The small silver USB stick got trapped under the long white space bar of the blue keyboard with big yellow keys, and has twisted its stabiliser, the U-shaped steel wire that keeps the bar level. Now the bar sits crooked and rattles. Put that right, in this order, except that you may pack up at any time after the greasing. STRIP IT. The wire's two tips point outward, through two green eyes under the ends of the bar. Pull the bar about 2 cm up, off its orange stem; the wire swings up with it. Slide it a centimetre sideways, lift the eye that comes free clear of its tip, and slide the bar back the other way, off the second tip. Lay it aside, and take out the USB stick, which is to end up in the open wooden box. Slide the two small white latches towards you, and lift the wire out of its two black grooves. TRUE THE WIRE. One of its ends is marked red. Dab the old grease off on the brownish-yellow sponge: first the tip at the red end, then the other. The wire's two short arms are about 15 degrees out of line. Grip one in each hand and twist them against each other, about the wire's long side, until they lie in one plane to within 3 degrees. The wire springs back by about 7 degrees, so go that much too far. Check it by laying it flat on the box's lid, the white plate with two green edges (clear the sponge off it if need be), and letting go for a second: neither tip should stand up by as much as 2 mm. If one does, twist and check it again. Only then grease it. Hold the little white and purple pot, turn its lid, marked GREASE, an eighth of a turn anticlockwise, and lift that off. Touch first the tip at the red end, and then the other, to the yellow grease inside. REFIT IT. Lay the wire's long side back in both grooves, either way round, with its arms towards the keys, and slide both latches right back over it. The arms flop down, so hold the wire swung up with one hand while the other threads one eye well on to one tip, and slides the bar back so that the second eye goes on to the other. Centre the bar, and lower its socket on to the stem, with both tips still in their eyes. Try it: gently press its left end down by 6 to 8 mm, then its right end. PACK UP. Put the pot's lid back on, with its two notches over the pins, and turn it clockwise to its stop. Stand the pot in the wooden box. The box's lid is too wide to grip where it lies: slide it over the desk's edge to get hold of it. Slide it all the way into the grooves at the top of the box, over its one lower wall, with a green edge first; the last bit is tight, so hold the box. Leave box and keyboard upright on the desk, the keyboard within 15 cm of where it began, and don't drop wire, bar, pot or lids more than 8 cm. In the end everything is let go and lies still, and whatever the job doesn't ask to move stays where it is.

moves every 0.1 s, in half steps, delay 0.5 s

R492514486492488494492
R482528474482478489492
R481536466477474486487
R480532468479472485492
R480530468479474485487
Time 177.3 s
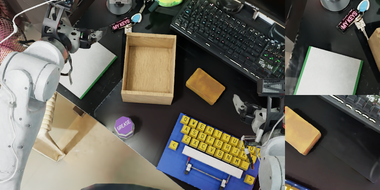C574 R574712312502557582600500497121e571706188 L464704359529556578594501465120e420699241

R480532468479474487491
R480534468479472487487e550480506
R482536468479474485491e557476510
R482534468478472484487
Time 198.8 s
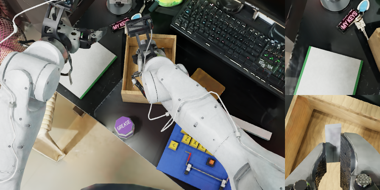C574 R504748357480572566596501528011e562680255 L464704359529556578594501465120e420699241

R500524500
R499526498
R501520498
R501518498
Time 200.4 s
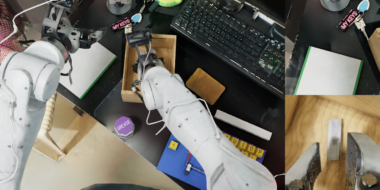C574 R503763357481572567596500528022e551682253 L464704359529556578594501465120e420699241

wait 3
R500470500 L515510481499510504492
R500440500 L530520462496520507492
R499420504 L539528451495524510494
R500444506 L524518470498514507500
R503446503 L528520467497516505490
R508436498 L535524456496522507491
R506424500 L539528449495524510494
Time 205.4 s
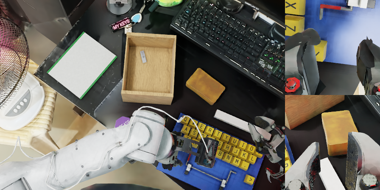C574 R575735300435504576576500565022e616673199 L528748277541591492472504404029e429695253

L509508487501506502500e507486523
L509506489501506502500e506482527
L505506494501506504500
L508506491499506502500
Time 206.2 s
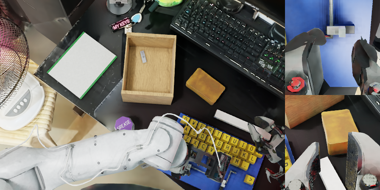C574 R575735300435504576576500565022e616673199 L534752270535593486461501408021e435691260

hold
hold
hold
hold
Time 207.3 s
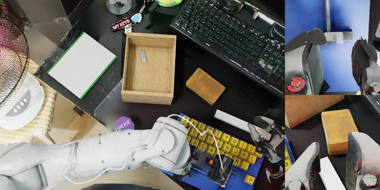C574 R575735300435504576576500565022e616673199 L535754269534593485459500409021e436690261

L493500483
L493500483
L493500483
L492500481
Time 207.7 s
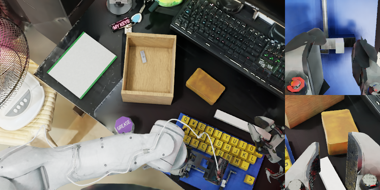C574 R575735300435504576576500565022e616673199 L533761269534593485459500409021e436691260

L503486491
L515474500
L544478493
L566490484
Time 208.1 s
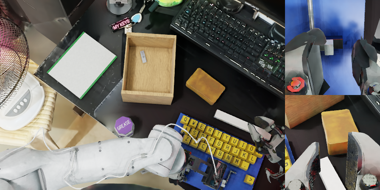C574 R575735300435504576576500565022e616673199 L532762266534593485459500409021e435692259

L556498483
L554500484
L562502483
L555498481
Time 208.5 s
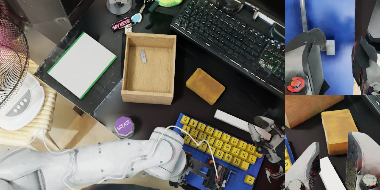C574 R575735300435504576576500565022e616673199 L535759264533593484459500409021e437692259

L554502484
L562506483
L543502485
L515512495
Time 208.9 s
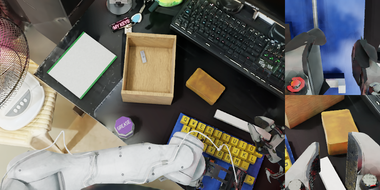C574 R575735300435504576576500565022e616673199 L547759260534593484459500409021e448691258

L502522501e510492505
L500514492e506494505
L495504489
L493498485
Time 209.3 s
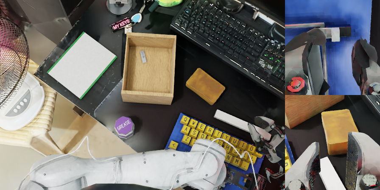C574 R575735300435504576576500565022e616673199 L557759258534593484459500409021e458689256

L493500483
L494500481
L494500481
L498488492
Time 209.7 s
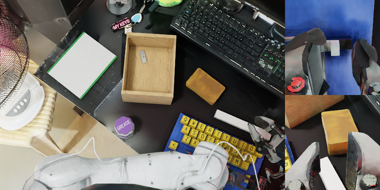C574 R575735300435504576576500565022e616673199 L558762256534593485459500409021e459688256

L501474504
L496452522502500506500
L488438537505500511500
L495454526504502505500
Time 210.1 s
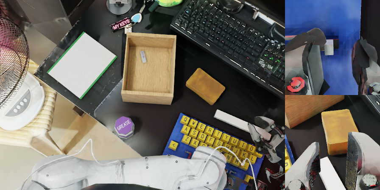C574 R575735300435504576576500565022e616673199 L556762254534593485459500409021e458689256

L505480509e503488516
Le501492510
hold
hold
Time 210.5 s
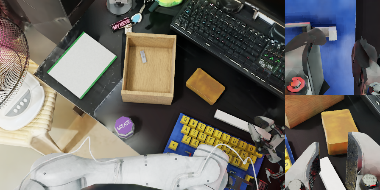C574 R575735300435504576576500565022e616673199 L554754257528595486459498409021e458688257

hold
hold
L482518516
L467532529
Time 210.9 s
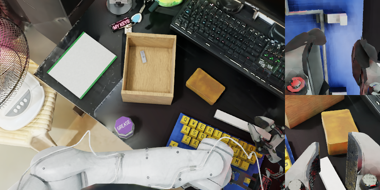C574 R575735300435504576576500565022e616673199 L554752258528595486458499409021e457686260

L470528526
L478524517
L482524516
L478526517
L483520513
L490512507
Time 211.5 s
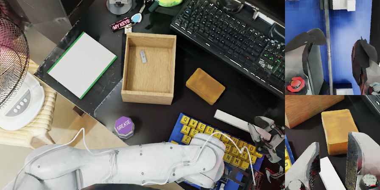C574 R575735300435504576576500565022e616673199 L550756262528595486458499409021e455687261

L494512502
L499514498
L498518499
L499516498
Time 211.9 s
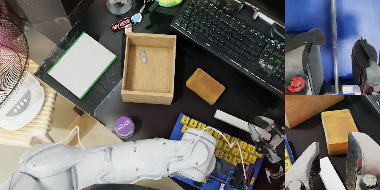C574 R575735300435504576576500565022e616673199 L547760265529595486458499409021e452687261

L499510498
L501508498
L501510498
L501508496
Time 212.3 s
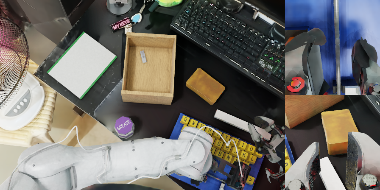C574 R575735300435504576576500565022e616673199 L546763266529595486458499409021e452687261

L501504496
L501500498500500500479
L501500498500500500479
L501500498500500500489
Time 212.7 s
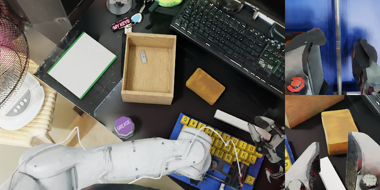C574 R575735300435504576576500565022e616673199 L546765266529595486458499409021e452688261

hold
hold
hold
hold
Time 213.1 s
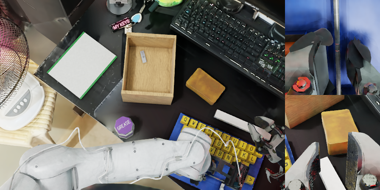C574 R575735300435504576576500565022e616673199 L546766266528595486458499409007e452688261

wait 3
L500488500
L500476500
L503444510501498498498
L506420525
L514438546502486487498
L516468560504474478498
L510488568504470478498
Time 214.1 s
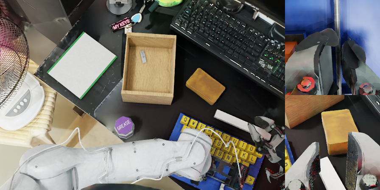C574 R575735300435504576576500565022e616673199 L546764265528595485458498409003e452687261

L514490569502472479498
L514492575502472479498
L513494578504470478498
L512494576504470478498
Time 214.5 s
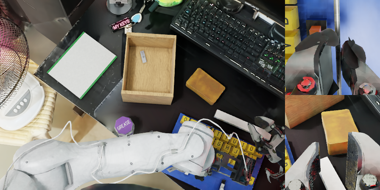C574 R575735300435504576576500565022e616673199 L548753272537593490467503406003e448687263

L512494574502470479498
L510494576502470479498
L510494576502472479498
L510496574502472479498
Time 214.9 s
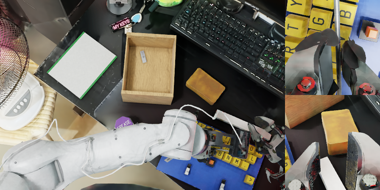C574 R575735300435504576576500565022e616673199 L551751284550586499485508401003e444688263

L512494574504470478498
L514494573504470478498
L514494573502472479498
L506498546500482487498
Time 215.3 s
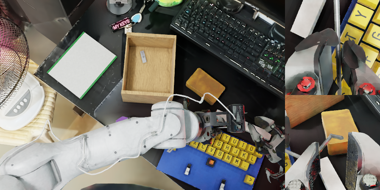C574 R575735300435504576576500565022e616673199 L555749301564576514510511401003e443690261

L504498541501484489498
L508494546502482487498
L506496548502482487498
L502498529500490494498
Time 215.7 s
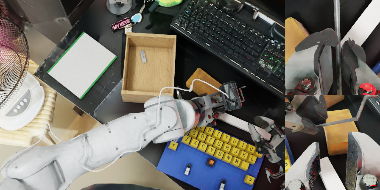C574 R575735300435504576576500565022e616673199 L558748313570566528529510405003e444690260

L501498525501492496498
L504494528502490493498
L504494528502490493498
L503496522500492494498
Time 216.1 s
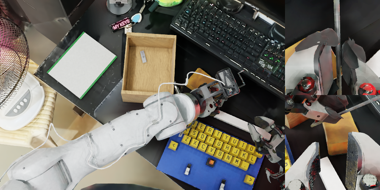C574 R575735300435504576576500565022e616673199 L560747323572558538542507410003e448690259

L501494523501494496498
L501496523501494496498
L503494522503492495498
L502496520501492496498
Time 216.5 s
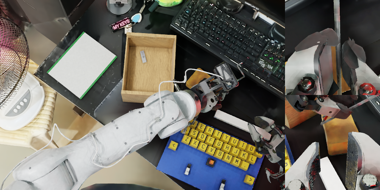C574 R575735300435504576576500565022e616673199 L561747326572555542547506412003e451690258

L500496513
L497496509
L498496507
L498496507
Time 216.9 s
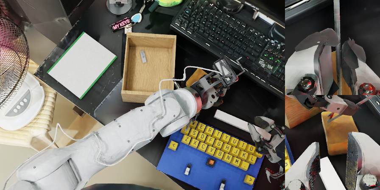C574 R575735300435504576576500565022e616673199 L562747330572552546552504415003e453689258

L498496507
L497498505
hold
hold
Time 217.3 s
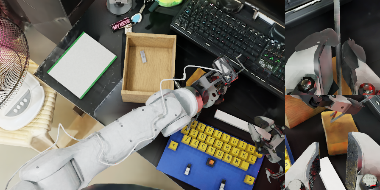C574 R575735300435504576576500565022e616673199 L562746331572552547553504415003e454689258

hold
hold
L501508502
L501516502
L502518499
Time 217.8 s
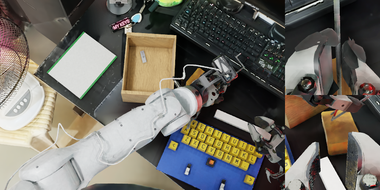C574 R575735300435504576576500565022e616673199 L562746331572551547553504415003e454689258

L501516498500502500498
L501512498
L501512498
L503514497
L503512497
L503506495
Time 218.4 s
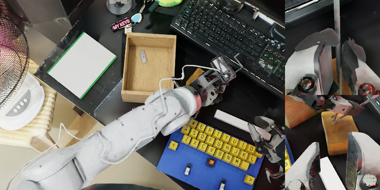C574 R575735300435504576576500565022e616673199 L561749332572551548554504416003e455688258

L503502495
L503502495
L503502495
L503502495
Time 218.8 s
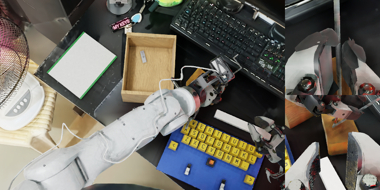C574 R575735300435504576576500565022e616673199 L561751332572551548553504416003e457688258

L501502496
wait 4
L500502500
L500504500
hold
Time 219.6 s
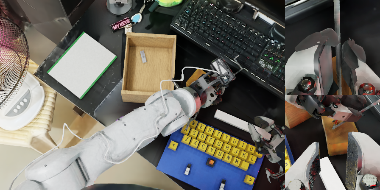C574 R575735300435504576576500565022e616673199 L562752332572551547553504415003e457688258

hold
L498480501
L497460497
L492464488489496503498
L485480479473494508498
L480490475467492510498
L478492475468490512498
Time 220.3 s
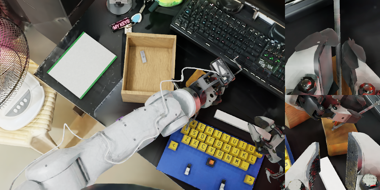C574 R575735300435504576576500565022e616673199 L561751332571552547553504415003e456688258

L479498473468490512498
L479498473468490512498
L479498473468490512498
L482498474467492510498
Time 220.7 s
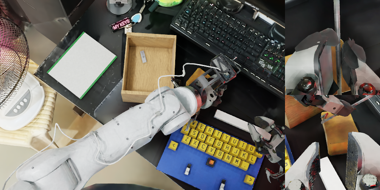C574 R575735300435504576576500565022e616673199 L558748327566563540556494417003e452689258

L480500477467492510498
L479504477468490512498
L480508477469490514498
L480510477467490514498
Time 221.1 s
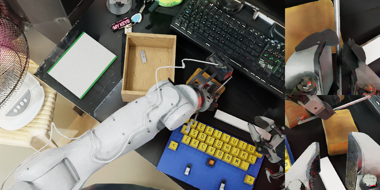C574 R575735300435504576576500565022e616673199 L553749321557577529562483424003e452689259

L480510477466490512498
L481508479470490511498
L488504489481494508498e508478520
L497508497490496503498e503482518
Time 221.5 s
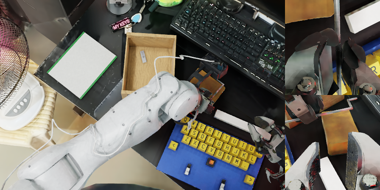C574 R575735300435504576576500565022e616673199 L548751315548587512569471433003e455687260

L493518504497498505498
L493520498497498503498
L499514496496500501498
L499510498
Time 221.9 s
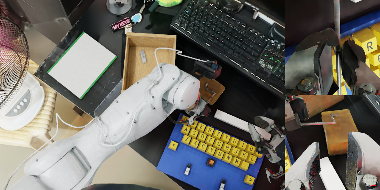C574 R575735300435504576576500565022e616673199 L544753309540591495575464445003e459684263

L501508502
L502506501
L504508501
L502508501
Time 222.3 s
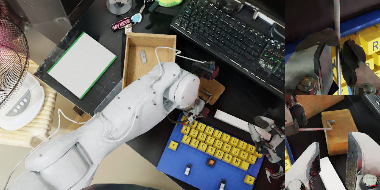C574 R575735300435504576576500565022e616673199 L543757308538592491577463447003e460681264

L502504501e500492508
Le498492509
L497502503
L497502503
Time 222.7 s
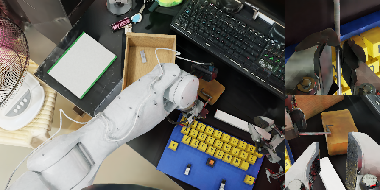C574 R575735300435504576576500565022e616673199 L543759308538592491577463447003e461681265

L497500503
hold
hold
hold
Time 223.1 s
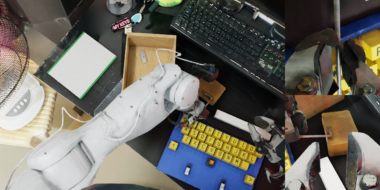C574 R575735300435504576576500565022e616673199 L543760308538592491577463448003e461680265

hold
L500472500
L498444501
L479438500513510500498
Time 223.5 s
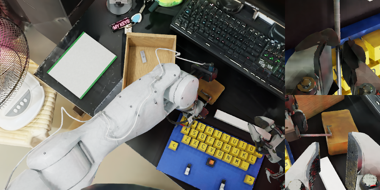C574 R575735300435504576576500565022e616673199 L543760309538592491577463448003e460680265

L456448501524520503498
L465474496518516503498
L478486496520516502498
L476492497526522505498e453500510
L468490497528526504498e441498513
L465488500531526505498
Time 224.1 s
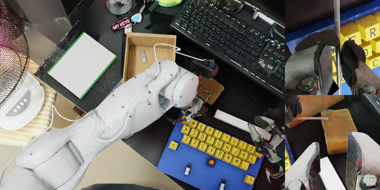C574 R575735300435504576576500565022e616673199 L538750309536593496574469441003e452682267

L461488501533526505498
L458490494531526505498
L455490495529526506498
L455488495529526506498
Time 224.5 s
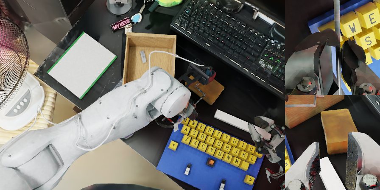C574 R575735300435504576576500565022e616673199 L532748308534594507566482427003e441684267

L453488495531526505498
L454490493531526505498
R471496500493492498500 L460492493526522505498
R440492501485486498500 L465492494522520504498
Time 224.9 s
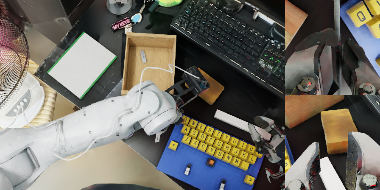C574 R575735300435504576576500565022e616673199 L524746309532592520554500416003e430684268

R432484504485484498500 L469492495518518503498
R432484504485484498500 L470492497518518503498
R430484504482482497500 L472492496522518504498
R434484503485482498500 L472494496520516504498
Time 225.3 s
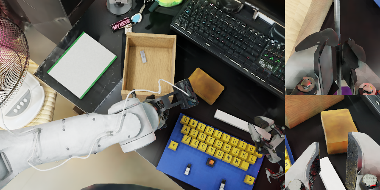C574 R573736300434507575575501566022e617672199 L514743309533587536537523410003e417682267

R434482503487484498500 L473496494518516503498
R428484503482482497500 L472492496520518504498
R430482502485482498500 L473494494518518505498
R431482506487484498500 L471492494518518503498
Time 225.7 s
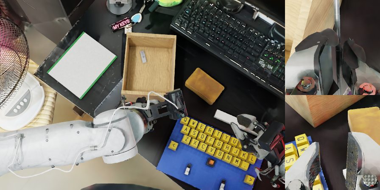C574 R561734301427516567568508573022e617671201 L508742309536583543526535410003e409679266

R428486503482482497500 L464490498522518504498
R430482502485482498500 L464492498520516504498
R431482506487484498500e482522530 L465492494518516505498
R426484504483482499500e477524536 L463490496520516504498
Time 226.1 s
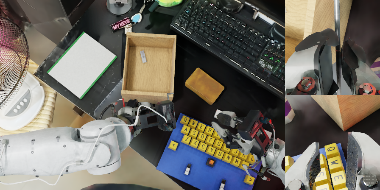C574 R546732301420526553558517579022e617671205 L502740309540576551513550414003e400676264

R430480504485484500500 L467492495518516503498
R435484507487484498500 L467492495518516503498
R435488505484484496500 L467492495520516504498
R437486504485484498500 L469494495518514505498
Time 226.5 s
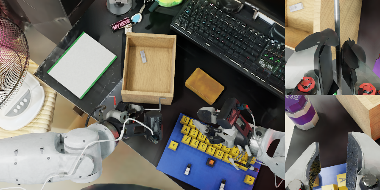C574 R533731301415535540550526583022e615673211 L495738309544569557502563422003e392671262

R462490505491490498500 L482498495509510502498
R470494505495492497500 L487496498507508502498
R470496503493492498500 L485494500509508502498
R468494503493494498500 L487494500509508502498
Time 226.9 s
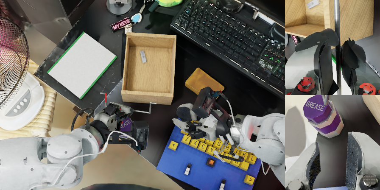C574 R521728301412540527541535584022e611676218 L489736309549563561492572431003e386667259

R476496503493496498500 L487496500509506502498
R482496501496494499500 L491496498506504500498
R484496503496496499500 L493498498504504501498
R486498502496496499500 L496498499504504501498
